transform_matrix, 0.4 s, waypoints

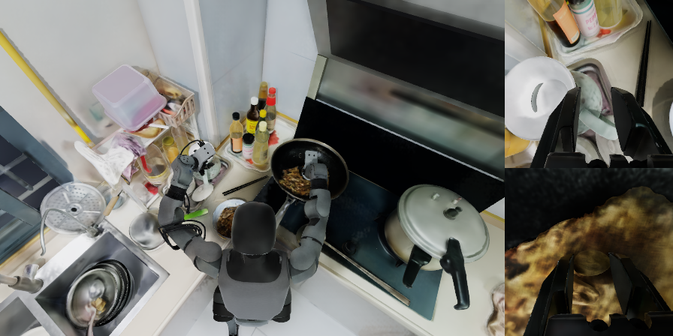R 443 -199 88, 55 -1 -84, -7 -100 -4, 31. L 395 205 188, 60 -42 -68, -72 -64 -24, 27. Camera -176 17 999, 56 2 -83, 7 -100 3
right matrix: 0.834 -0.073 0.547 0.443 -0.081 -0.997 -0.009 -0.199 0.546 -0.037 -0.837 0.088; gripper: 0.031
left matrix: 0.335 -0.725 0.602 0.395 -0.638 -0.645 -0.421 0.205 0.693 -0.243 -0.678 0.188; gripper: 0.027

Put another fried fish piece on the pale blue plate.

right matrix: 0.712 0.323 0.624 0.434 0.282 -0.945 0.167 -0.124 0.643 0.057 -0.763 0.177; gripper: 0.027
left matrix: 0.334 -0.725 0.603 0.395 -0.638 -0.645 -0.421 0.205 0.694 -0.244 -0.677 0.188; gripper: 0.028
